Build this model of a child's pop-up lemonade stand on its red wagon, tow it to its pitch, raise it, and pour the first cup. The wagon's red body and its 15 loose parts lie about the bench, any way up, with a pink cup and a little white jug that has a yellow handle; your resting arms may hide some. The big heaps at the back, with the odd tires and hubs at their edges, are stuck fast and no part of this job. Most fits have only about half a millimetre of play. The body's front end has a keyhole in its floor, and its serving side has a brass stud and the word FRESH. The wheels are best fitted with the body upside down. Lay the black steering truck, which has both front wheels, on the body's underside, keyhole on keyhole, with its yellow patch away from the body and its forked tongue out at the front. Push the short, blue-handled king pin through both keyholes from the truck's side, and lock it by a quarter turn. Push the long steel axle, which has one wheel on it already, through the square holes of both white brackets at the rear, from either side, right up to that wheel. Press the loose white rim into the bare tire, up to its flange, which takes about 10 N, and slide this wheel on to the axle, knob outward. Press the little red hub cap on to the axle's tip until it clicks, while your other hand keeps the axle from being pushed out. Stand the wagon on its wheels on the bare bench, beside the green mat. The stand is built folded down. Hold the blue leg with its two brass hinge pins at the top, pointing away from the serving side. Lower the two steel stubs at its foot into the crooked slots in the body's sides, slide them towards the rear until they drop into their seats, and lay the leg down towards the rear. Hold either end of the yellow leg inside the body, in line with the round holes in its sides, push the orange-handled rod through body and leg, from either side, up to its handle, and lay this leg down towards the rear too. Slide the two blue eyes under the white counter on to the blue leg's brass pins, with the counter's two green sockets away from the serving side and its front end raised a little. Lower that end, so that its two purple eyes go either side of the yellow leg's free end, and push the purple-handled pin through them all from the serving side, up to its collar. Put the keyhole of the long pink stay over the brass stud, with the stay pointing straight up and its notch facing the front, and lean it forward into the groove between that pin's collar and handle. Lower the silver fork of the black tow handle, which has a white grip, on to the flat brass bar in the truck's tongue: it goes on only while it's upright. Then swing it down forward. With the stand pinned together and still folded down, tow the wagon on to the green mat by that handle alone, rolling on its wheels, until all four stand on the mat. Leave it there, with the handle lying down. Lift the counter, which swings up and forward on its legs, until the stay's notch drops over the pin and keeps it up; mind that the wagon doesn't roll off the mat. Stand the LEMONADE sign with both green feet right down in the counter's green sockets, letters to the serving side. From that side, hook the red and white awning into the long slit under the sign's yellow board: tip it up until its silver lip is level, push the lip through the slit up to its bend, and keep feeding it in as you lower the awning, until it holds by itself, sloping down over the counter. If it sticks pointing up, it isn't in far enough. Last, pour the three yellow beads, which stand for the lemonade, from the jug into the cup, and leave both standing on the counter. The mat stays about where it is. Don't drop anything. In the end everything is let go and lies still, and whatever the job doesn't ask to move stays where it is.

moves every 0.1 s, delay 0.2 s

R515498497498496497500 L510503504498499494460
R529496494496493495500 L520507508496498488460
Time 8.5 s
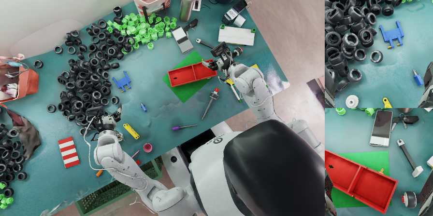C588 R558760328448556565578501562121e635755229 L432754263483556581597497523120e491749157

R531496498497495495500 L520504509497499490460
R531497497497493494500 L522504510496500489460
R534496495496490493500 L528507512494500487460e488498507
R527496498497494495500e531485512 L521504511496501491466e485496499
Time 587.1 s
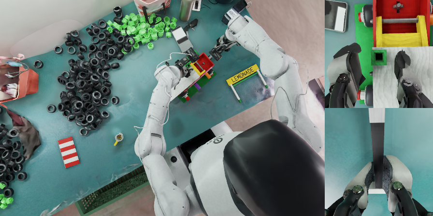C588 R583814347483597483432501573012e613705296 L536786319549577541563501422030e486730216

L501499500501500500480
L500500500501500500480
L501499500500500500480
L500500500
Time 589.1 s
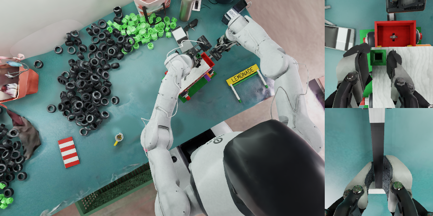C588 R583814347484597484432501573012e613705296 L547770328549577541563501422021e494723226

L507497506
L506498505
L506498505
L506498505
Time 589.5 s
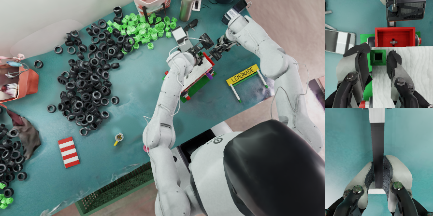C588 R583814347484597484432501573012e613705296 L550769330549577541563501422021e496721228

L506498504e500491506
L503499502e498493504
hold
hold
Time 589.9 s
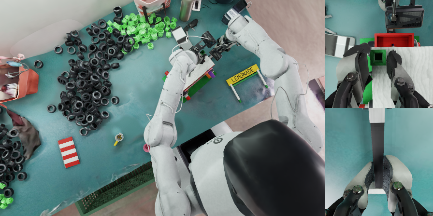C588 R583814347484597483432501573012e613705296 L552769331549577541563501422021e497718230

hold
L501499502
L504499504
L505499504
L505499503
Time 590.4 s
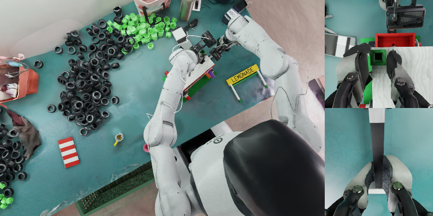C588 R583814347484597483432501573012e613705296 L552769332549577541563501422021e497718230

L504500503
L505499504
L504500503
L504500503
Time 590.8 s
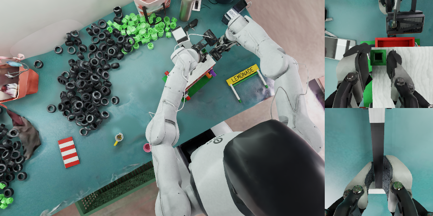C588 R583814347484597483432501573012e613705296 L554769333549577541563501422021e499716231

L504500503e501492505
L505500504e501491505
L503499503
L500500500
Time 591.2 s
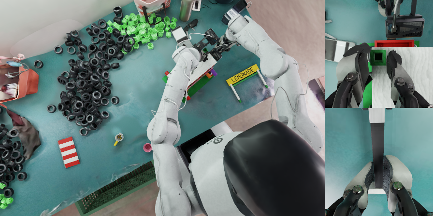C588 R583814347484597483432501573012e613705296 L555769335549577540563501422021e500714233

L500500500
hold
hold
hold
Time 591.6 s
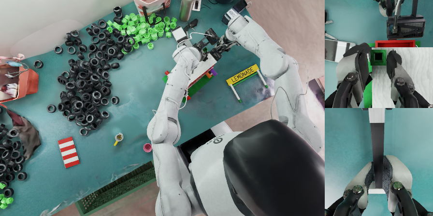C588 R583814347484597483432501573012e613705296 L555769335549577541563501422021e500713233

L499500499
L498500498
L497500497
L497500497
L497500497
L496500497
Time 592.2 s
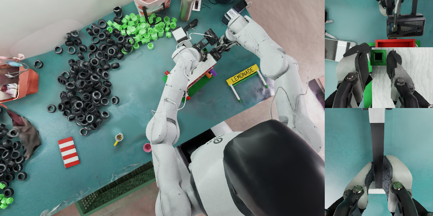C588 R583814347484597483432501573012e613705296 L554769334549577541563501422021e499714232

L496501496
L496501496
L497502497e494497500
L498502498e496496501
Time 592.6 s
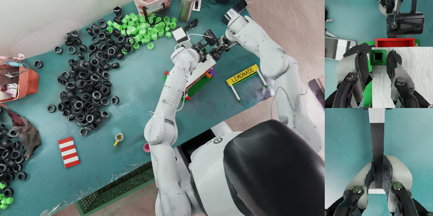C588 R583814347483597483432501573012e613705296 L553768333549577541563502422021e497715232

L498502499
L498501499
L498501499
L498501499
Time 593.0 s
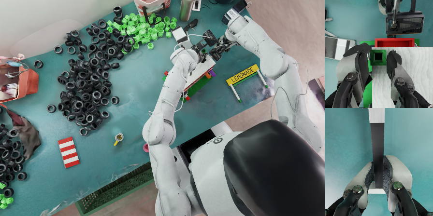C588 R583814347483597483432501573012e613705296 L553769333550577541563501422021e496714232

L499502499
L499501500
L500500500
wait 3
L502500501
L503500503
L503500502
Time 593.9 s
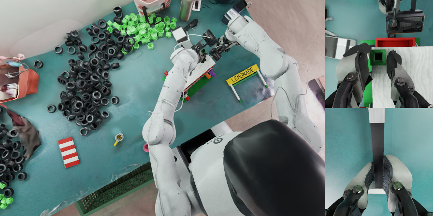C588 R583814347483597483432501573012e613705296 L553769333549577541563501422021e496714232

L502499501
L501499501
L502499501
L501499501
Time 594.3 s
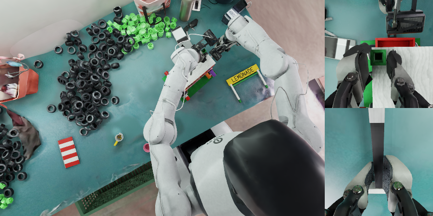C588 R583814347483597483432501573012e613705296 L553769333549577540563501422021e497714232

hold
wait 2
R500500499500499500514 L501499500500500500514
R500500499500499500514 L501499500500500500514
R499499500500500501511 L501499500500500500512
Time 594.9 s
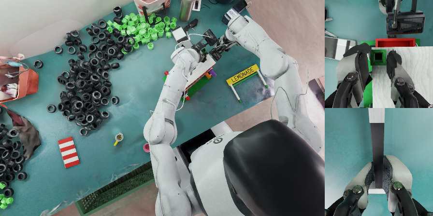C588 R583814347484597483432501573014e613705296 L554769333549577541563501422022e497714232

R498499501
R498499501
R498499500
R498499500
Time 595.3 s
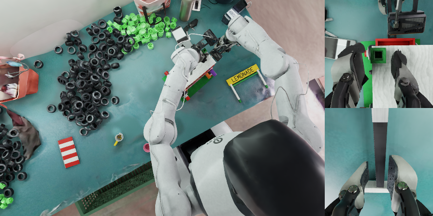C588 R584814347484597483432501573025e614705296 L554769333549577541563501422034e497713232

hold
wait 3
R505482501500501499510 L491487493
R510465502500502499509 L482473485501499499500
R517470497500508499506 L479469485503495496540
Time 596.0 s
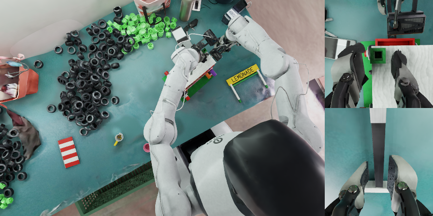C588 R584812346484597483432502573029e617702296 L553767332549578540563501422034e494715231

R523486488500512498500 L483471485505493493540
R524495482498511498500 L487475485505494493540
R521496483498513498500e523482497 L484481484505491492535
R522498484499517497500e520482496 L483485483506489489523
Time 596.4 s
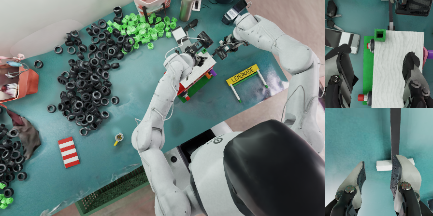C588 R593804344485598485443504582034e629691297 L545754326550571549569500428077e482721222

R526499484499517495500 L482494481506489488510
R524499484498517495500 L482500482506489488500
R522499484499518496500 L482502481506489487500
R522499485499518496500 L482502481506489487500
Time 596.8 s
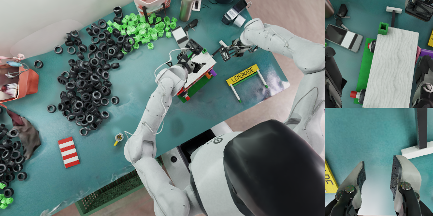C588 R601803338486598487466507594034e638686295 L538749320552557563580494440099e474729208

R522499484499518496500 L482503481506490486500
R521499485499518497500 L482503482506490486500
R522500484499518497500 L481504482505490486500
R522500485499518497500 L482503481506492486500
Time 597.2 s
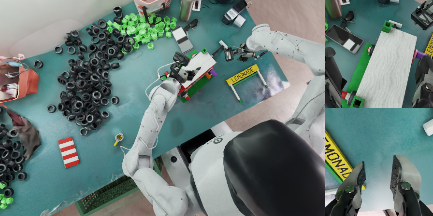C588 R610803332488599490493509599034e647683292 L530749313551540576586482452099e472737191

R521499484499518497500 L481503481506492485500
R522499484500518497500 L481504481505492485500
R521499483500518497500 L482504482506493485500
R521499483499518497500 L482503482506493485500
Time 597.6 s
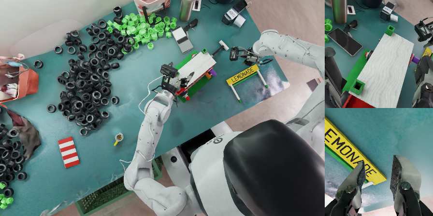C588 R619803327491599494521508597034e656682287 L523748306548521585586468460099e472742176

R520499484499518498500 L480507481506494485500
R521500485500518498500 L480509480506494485500
R519500485500517498500e525510477 L478521480505495486500e514505475
R517500486500516498500e523512477 L479528480505496487500
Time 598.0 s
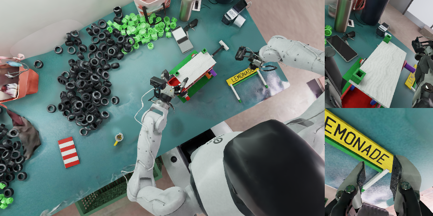C588 R628803321494600496547507588034e665683280 L515748299543500590580453462099e476744164

R511500490500512499500 L483526485503496490500
R514500488500513499500 L492515493500498495500
R517499487501516499500 L498505498
R521499483501518499500
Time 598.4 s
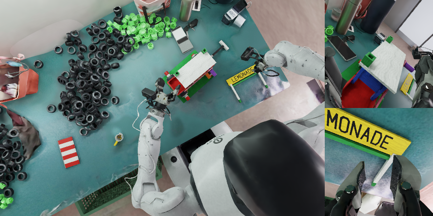C588 R634802316496600498565504576034e673688270 L509756294539490592574444463099e479745158

R521499483501517499500
R512499489501511500500
R509499492500507500500
R511499492500506500500
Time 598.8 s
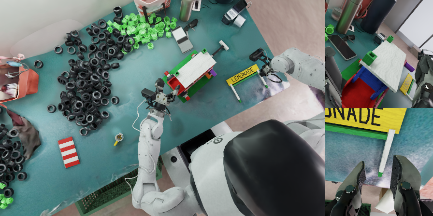C588 R643802310498600500580502560034e680694258 L509756294538490592574444463099e480745158

R511500492500506500500
R509500493500505500500
R508501493500503499500
R507501493500503499500
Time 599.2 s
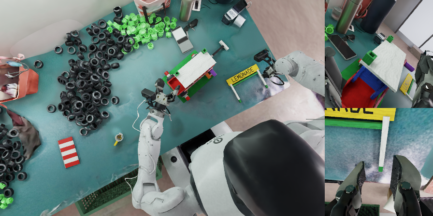C588 R647802308498600501585501553034e683697252 L509756293538490592574444463099e480745158

R506501493500503500500
R506501494500503500500
R506501494499503499500e502498495
R505500495e501497497
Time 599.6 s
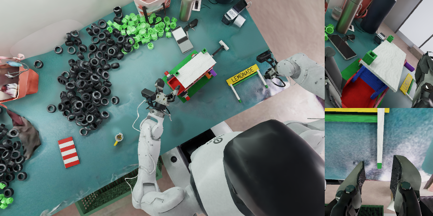C588 R649802306498600502587501550034e684698248 L509756293538490592574444463099e480745158

R502500496
R501501497
R501501498
R501501498
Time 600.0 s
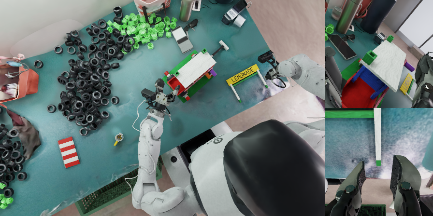C588 R650802306499600501588500548034e684698247 L509756293538490592574444463099e480745158

R501501498
R501501498
R501501498
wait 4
R499513499
R498523499500501499500
R498523499
R498516500
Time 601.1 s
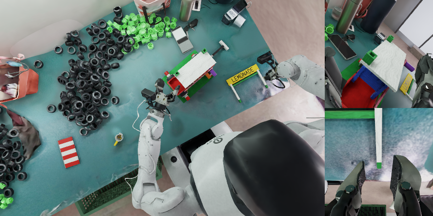C588 R650807305499600501588500547034e683697251 L509756293538490592574444463099e480745158

R500513500
R500511501
R501510502
R501508502
